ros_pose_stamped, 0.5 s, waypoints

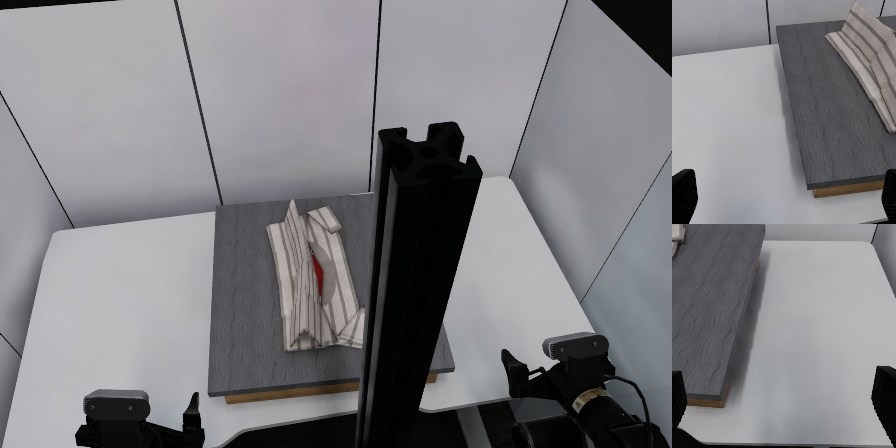R 99 -307 273, 88 2 -48, 3 -100 1, 99. L 111 269 286, 87 -16 -46, -19 -98 -2, 99. Camera -258 74 1049, 65 -11 -75, -17 -99 0
right_pose: {position: {x: 0.0991, y: -0.3072, z: 0.2732}, orientation: {x: -0.861, y: -0.015, z: -0.509, w: 0.003}}
right_gripper: {position: 0.0992}
left_pose: {position: {x: 0.1113, y: 0.2693, z: 0.2855}, orientation: {x: 0.851, y: -0.089, z: 0.516, w: 0.041}}
left_gripper: {position: 0.0992}

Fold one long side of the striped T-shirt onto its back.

right_pose: {position: {x: 0.1442, y: -0.3354, z: 0.2859}, orientation: {x: -0.882, y: 0.107, z: -0.458, w: -0.010}}
right_gripper: {position: 0.0826}
